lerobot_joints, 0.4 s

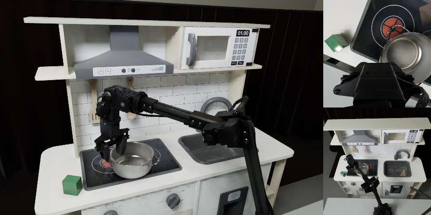R joints 37 21 -24 1 91 14, 307 231 86, 3 3 -100, 38 -92 -1, 35. Camera -199 339 419, 84 -40 -37, -41 -91 4
{"j1.pos": 36.5, "j2.pos": 20.8, "j3.pos": -23.7, "j4.pos": 0.7, "j5.pos": 91.4, "j6.pos": 14.0, "grip.pos": 67}

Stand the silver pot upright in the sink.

{"j1.pos": 36.2, "j2.pos": 21.1, "j3.pos": -22.8, "j4.pos": 0.7, "j5.pos": 90.7, "j6.pos": 14.0, "grip.pos": 65}
